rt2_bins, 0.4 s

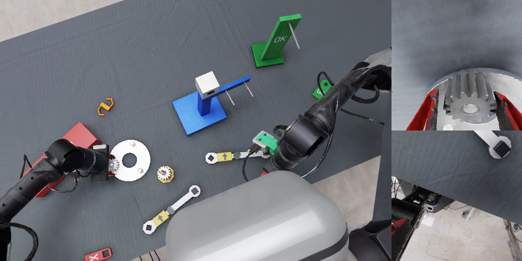R 179 -195 164, -16 3 -99, 36 -93 -9, 98. L 390 247 25, -8 -19 -98, 94 -34 -1, 47. Camera 204 34 919, 21 -9 -97, -39 -92 0

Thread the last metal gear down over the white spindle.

0 128 128 128 128 128 128 1 129 128 129 127 127 128 255
